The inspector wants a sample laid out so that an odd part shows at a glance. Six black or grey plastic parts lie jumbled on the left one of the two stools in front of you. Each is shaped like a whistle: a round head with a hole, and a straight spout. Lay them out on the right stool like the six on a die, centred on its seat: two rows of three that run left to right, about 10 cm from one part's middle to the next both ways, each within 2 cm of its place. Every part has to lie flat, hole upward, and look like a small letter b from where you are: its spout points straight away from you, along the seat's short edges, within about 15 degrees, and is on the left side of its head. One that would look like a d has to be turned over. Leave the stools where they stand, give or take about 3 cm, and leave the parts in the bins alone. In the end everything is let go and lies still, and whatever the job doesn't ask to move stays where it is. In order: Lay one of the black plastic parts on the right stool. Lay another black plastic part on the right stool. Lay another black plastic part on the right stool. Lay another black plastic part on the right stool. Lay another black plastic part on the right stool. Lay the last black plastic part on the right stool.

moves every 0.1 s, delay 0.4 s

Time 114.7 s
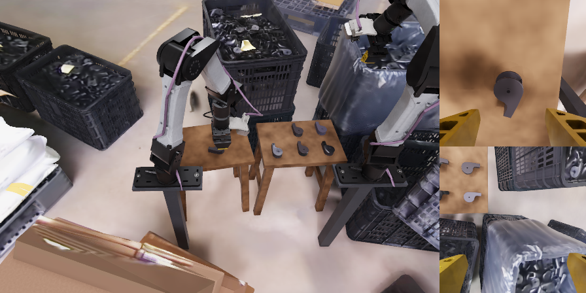C550 R611641470477590536487460591088 L499718438501600498510498401056

L499502501
L499501502
L500501502
hold
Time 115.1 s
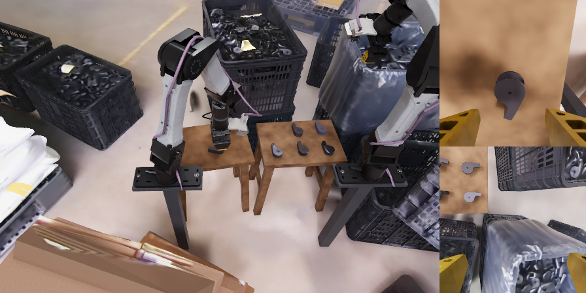C550 R611641470477590536487460591088 L499719439502600499512498401056

hold
hold
hold
L499510500
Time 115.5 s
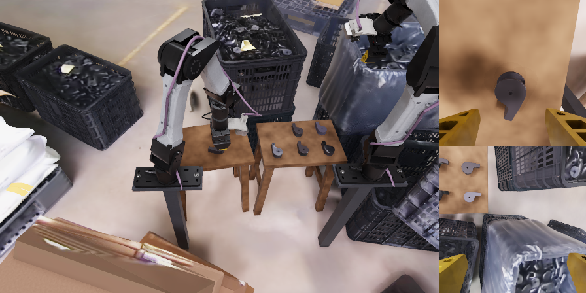C550 R611641470477590536487460591088 L499719439502600499514499401056

L499518500
L499520500
L500518501
L502513504501501499500
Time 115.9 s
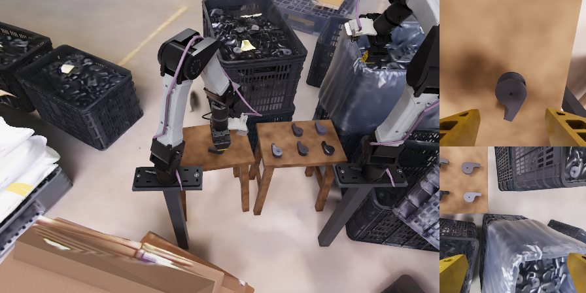C550 R611641470477590536487460591088 L499720439502600499515499401056

L503511505
L502510504
L503508504
L503507504
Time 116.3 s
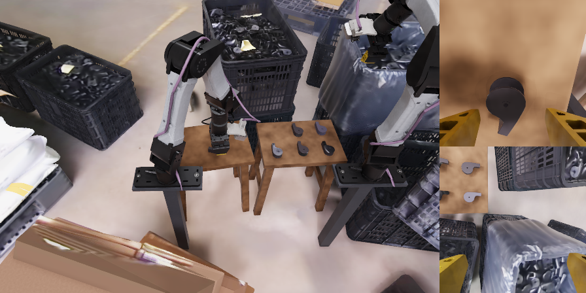C550 R611641470477590536487460591088 L498726438501600497515497401056

L502507504
L502507504
L502505503
L502502503
